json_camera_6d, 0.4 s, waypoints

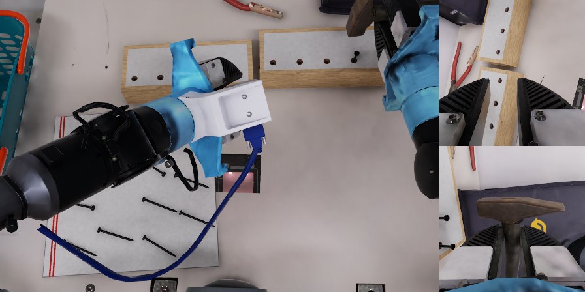R 221 -176 658, -9 -83 54, 0 -55 -84, 20. L 20 -73 670, 48 -30 82, 23 95 21, 27. Camera 708, -7 -37 -93
{"right": {"position": [0.221, -0.176, 0.658], "rotation": [-0.996, 0.079, -0.047, -0.003, -0.546, -0.838], "gripper": 0.020}, "left": {"position": [0.020, -0.073, 0.670], "rotation": [0.845, -0.091, -0.526, 0.233, 0.949, 0.211], "gripper": 0.027}}

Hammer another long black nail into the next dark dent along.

{"right": {"position": [0.221, -0.175, 0.657], "rotation": [-0.996, 0.077, -0.044, -0.006, -0.549, -0.836], "gripper": 0.000}, "left": {"position": [-0.061, -0.020, 0.681], "rotation": [0.964, 0.211, -0.160, -0.184, 0.969, 0.166], "gripper": 0.028}}
